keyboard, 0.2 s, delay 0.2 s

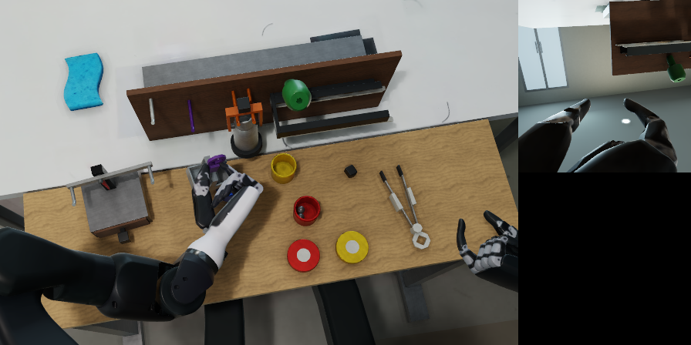R 340 869 204, -31 8 95, -95 -6 -30, 35, tips 6 94 173, 8 147 188, -6 95 121, -25 98 124, -43 98 120. L -75 877 299, -46 7 88, 84 37 41, 15, tips 4 118 162, 5 160 167, 14 112 108, 34 115 106, 51 120 104. Camera 1021, 0 95 31, 100 0 0

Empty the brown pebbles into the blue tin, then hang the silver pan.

R> z5 L> a6 f8 w13 i1 e4 l6 x15
